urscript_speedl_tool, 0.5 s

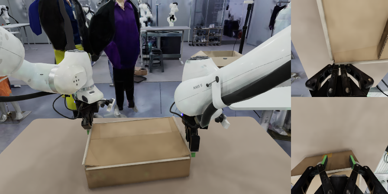R 158 492 566, 0 100 -1, -5 -1 -100, 79. L -248 490 678, 0 100 0, 10 0 -100, 2. Camera 565, -1 44 90, 100 2 0

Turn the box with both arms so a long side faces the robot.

speedl(in_tool([-0.081, 0.023, -0.001, 0.01, 0.01, -0.01]), a=5) # right
rq_move(22) # right
speedl(in_tool([-0.107, -0.030, -0.078, 0.00, -0.01, 0.12]), a=5) # left
rq_move(249) # left
